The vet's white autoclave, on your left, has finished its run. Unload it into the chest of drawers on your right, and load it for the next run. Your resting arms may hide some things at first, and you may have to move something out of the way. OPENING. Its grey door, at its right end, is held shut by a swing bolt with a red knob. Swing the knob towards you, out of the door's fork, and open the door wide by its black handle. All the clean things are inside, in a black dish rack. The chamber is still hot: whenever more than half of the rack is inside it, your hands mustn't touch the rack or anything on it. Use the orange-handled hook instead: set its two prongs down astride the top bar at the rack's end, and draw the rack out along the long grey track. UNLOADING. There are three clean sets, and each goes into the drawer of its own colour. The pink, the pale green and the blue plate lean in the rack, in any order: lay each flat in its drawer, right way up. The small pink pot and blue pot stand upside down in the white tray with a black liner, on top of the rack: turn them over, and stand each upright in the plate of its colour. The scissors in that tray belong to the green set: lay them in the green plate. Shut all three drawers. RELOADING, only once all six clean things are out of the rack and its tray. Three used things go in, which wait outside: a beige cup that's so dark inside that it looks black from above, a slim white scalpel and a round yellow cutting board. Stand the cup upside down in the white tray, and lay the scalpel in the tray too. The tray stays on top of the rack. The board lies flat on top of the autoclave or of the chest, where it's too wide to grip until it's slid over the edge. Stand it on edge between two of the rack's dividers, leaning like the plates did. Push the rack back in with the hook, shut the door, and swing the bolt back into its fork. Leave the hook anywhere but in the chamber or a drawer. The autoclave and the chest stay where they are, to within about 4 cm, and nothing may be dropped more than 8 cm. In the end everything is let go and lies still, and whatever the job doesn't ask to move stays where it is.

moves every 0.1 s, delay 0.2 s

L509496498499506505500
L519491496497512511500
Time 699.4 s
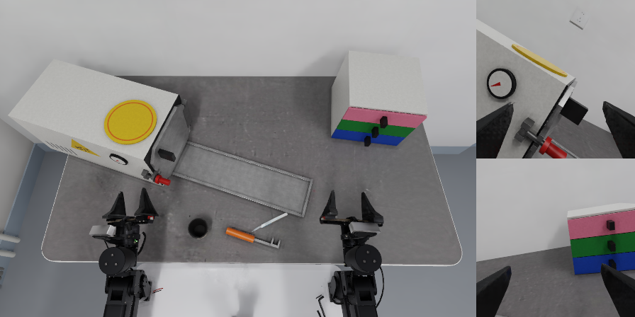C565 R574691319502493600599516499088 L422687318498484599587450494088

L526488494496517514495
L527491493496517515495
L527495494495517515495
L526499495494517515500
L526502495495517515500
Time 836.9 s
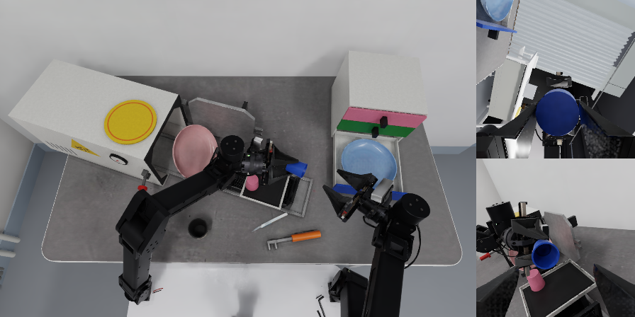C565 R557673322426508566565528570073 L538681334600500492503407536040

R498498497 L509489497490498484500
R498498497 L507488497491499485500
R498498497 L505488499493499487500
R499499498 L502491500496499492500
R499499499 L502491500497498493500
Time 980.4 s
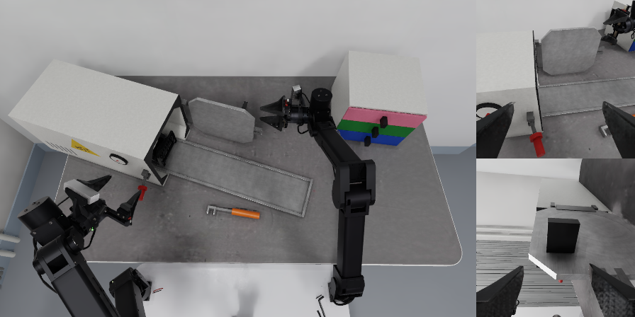C565 R513694387400505508506600506063 L426665315542541581589499455087

R500506512497503502500
R500506512497503502500
R500507511497503502500
R499507511497503501500
R499506510497503501500
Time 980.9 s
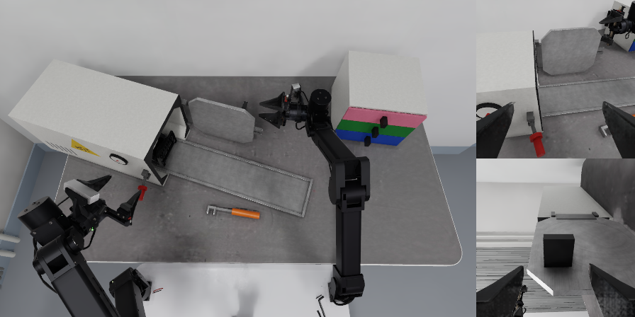C565 R513695391401502510502600501063 L426665315542541581589499455087

R500506507498503501500
R500506505
R500506504
R500506504
R500506504
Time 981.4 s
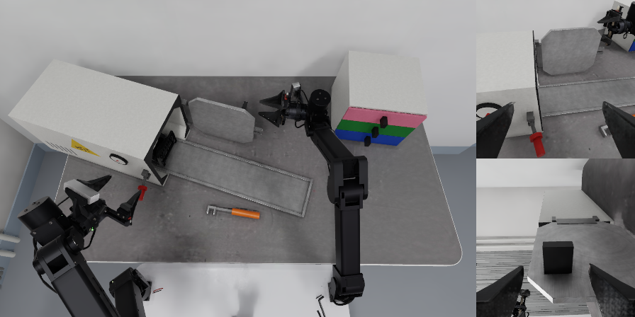C565 R513695393401501512501600499063 L426665315542541581589499455087

R500506503
R500504502
R500502501
hold
hold
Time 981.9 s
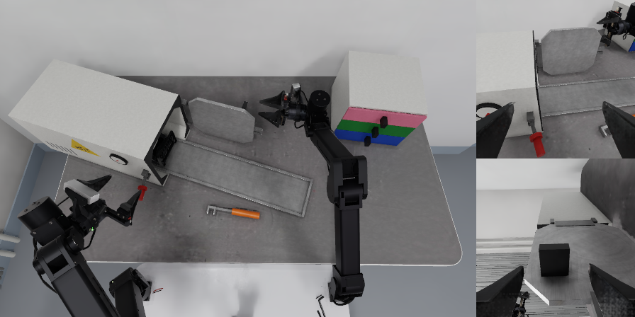C565 R513696394401501513501600498063 L426665315542541581589499455087

hold
R485499499499495500500
R470498498500491500500
R469499496499491500500
R474501496499495500500
R478501500
R488500502499500500494
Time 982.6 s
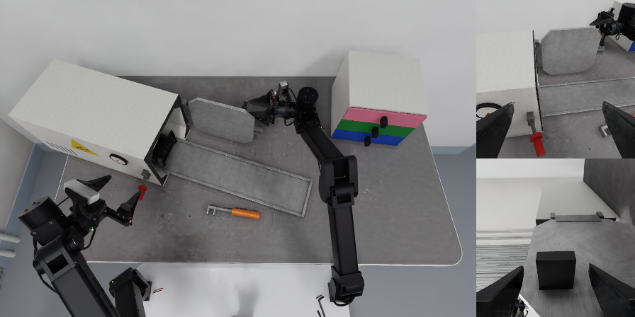C565 R502696393400500505500600499063 L426665315542541581589499455087

R496500501499500500494
R500500501500500500489
R501499501500500500489
R501499501500500500489
R501500501500500500489
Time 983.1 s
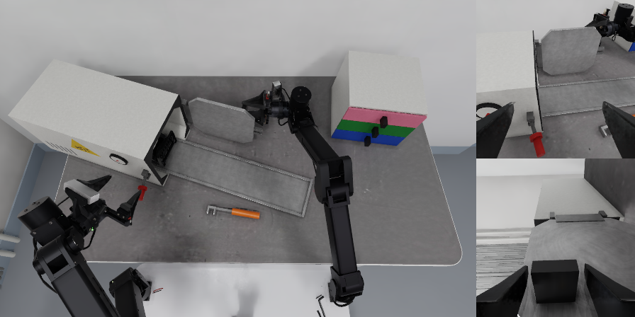C565 R498696394400500504500600498052 L426665315542541581589499455087

R501500500500500500489
R501500500500500500489
R501501500499500500489
R501501500499500500494
R500501499500500500494
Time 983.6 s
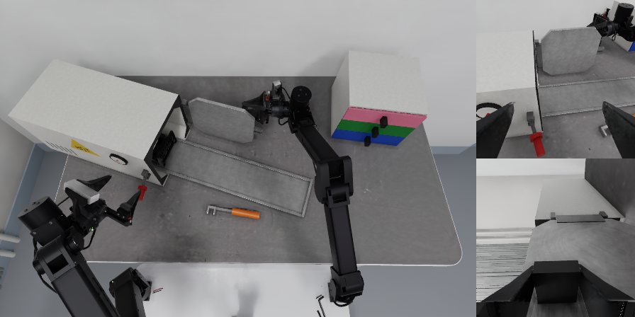C565 R499696394400500504500600498040 L426665315542541581589499455087

R497501487500503500494
R495501474499507499504
R492501468500508499500
R490501464500506500500
R486500462500505500500
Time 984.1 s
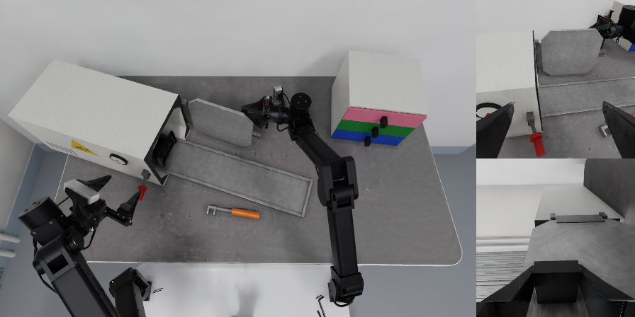C565 R498696389401501514500600498040 L426665315542541581589499455087

R483500460500503500500
R480500460500503500500
R477500460500503500500
R474500461500502499500
R471499462500502499500
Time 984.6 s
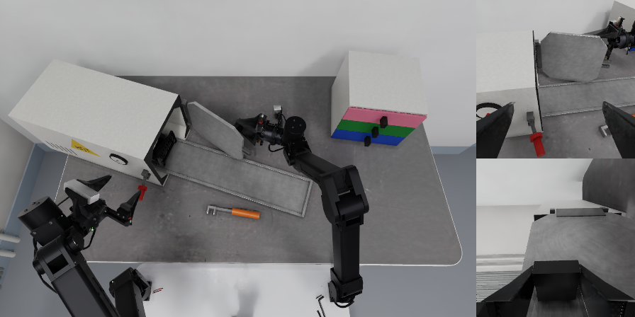C565 R493696376405500532500600499040 L426665315542541581589499455087

R468499464500503499500
R465499465500503500500
R464499467500504500500
R464498471500506500500
R465498476500507500500
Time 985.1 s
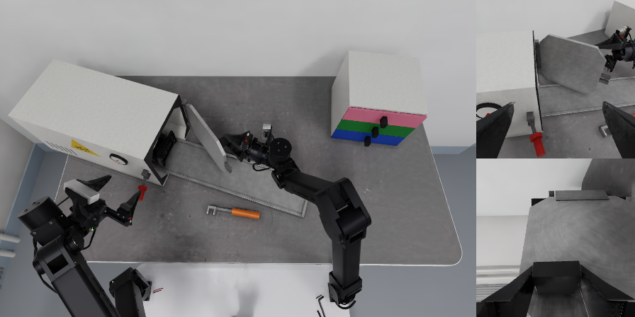C565 R483696363410501543501600499040 L426665315542541581589499455087

R466498480500508499500
R467498484500508499500
R466498486500508499500
R465498488501508500500
R465498490501509499500
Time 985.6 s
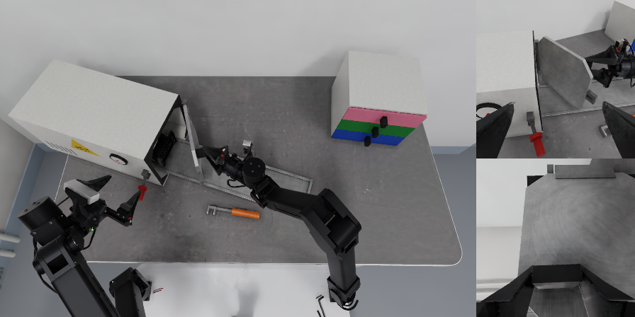C565 R467696353417502555501600498040 L426665315542541581589499455087

R468498493501508499500
R473498495501506499500
R477498496502504499500
R486499497502502498500
R488498497502501498500
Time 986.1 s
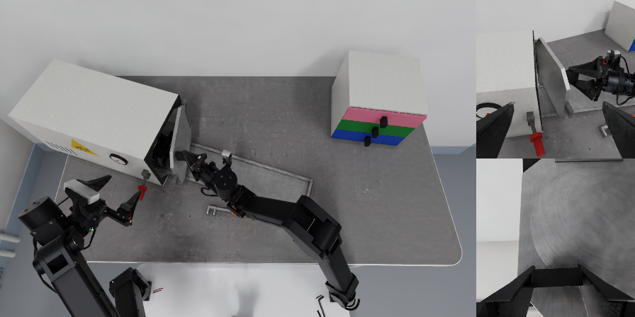C565 R452696350426502567500600497040 L426665315542541581589499455087

R487499498501501498500
R486499498501501498500
R488499498502501498500
R490499498
R490499498501501498500
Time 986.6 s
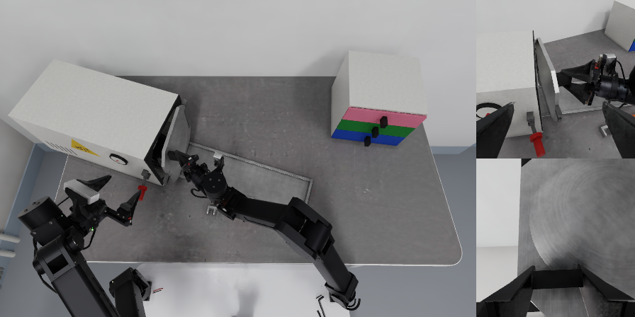C565 R447696350429502570500600497040 L426665315542541581589499455087

R489499498
R490499497501500498500
R494499497
R496499497
R496499497
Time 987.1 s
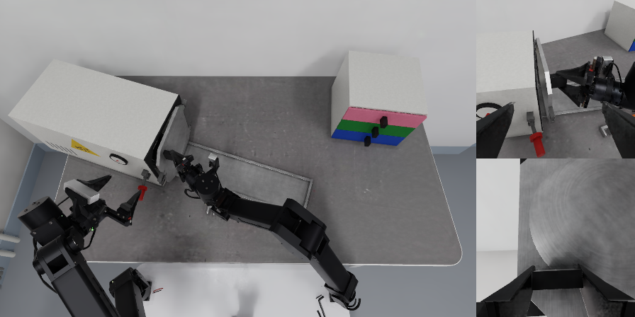C565 R444696350432502573500600497040 L426665315542541581589499455087

R496499497
R496499497
R496499497
R497499497
R497499497
R497499497
R498499497
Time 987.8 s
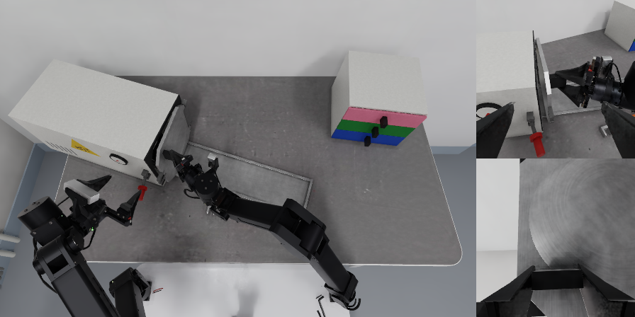C565 R444696350432502573501600497040 L426665315542541581589499455087

R498499497
R498499498
R498500497
R498500498
R498500498
R498499498
R498499498
R498500498
R498500498
R499500498
R499500498
R499499498
R499499498
R499500498
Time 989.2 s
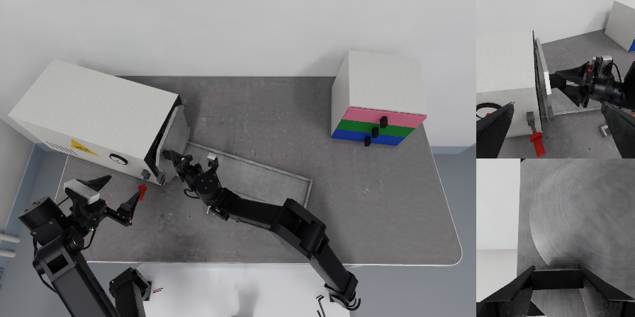C565 R444696350431503573502600498040 L426665315542541581589499455087

R499500499
R496499500
R493499501
R492499501
R493500502
R493499503
R494499503
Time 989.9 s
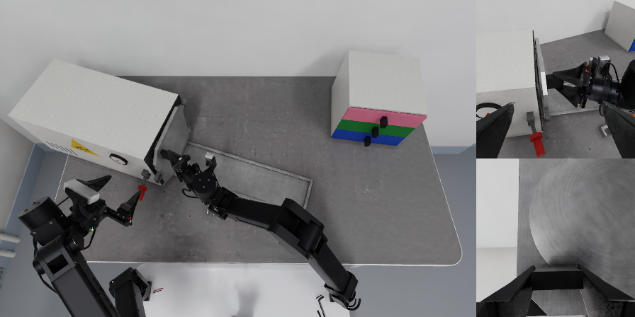C565 R442696350430503572502600499040 L426665315542541581589499455087

R494500504
R500500500500500500500
R500500500
hold
hold
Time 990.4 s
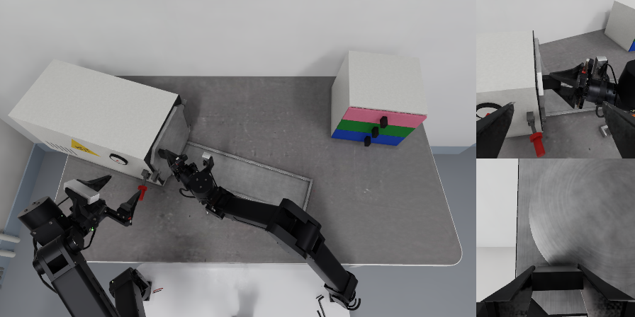C565 R440696351430503572503600499040 L426665315542541581589499455087

R500500501500500500526
R500500500500500500526
R507500509498506501516
R514501518498510501500
R512501515498508502500
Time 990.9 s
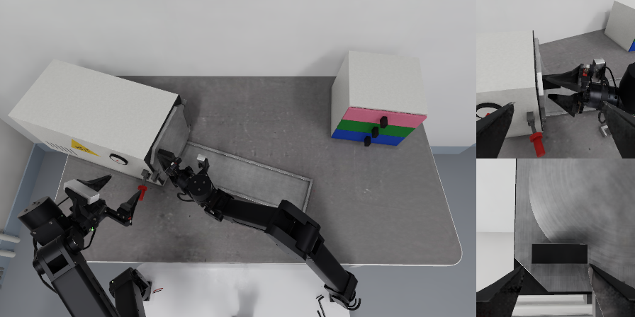C565 R436696346424502565504600501064 L426665315542541581589499455087

R508501509499505501500
R503500503
R510501489501502499500
R519502477502501497500
R519497474503500497500
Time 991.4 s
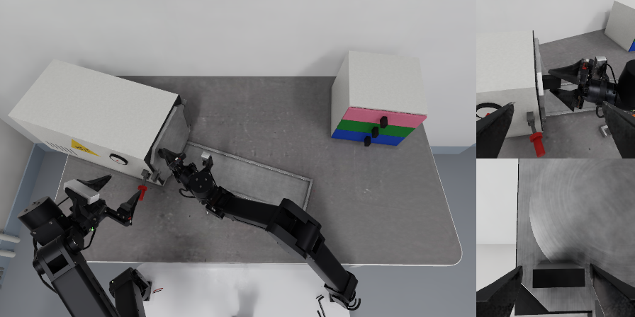C565 R440697349429503571503600499065 L426665315542541581589499455087

R508495480507500492500
R498499484510500486500
R492504483512499482500
R492505484512499481500
R492504485512500481495
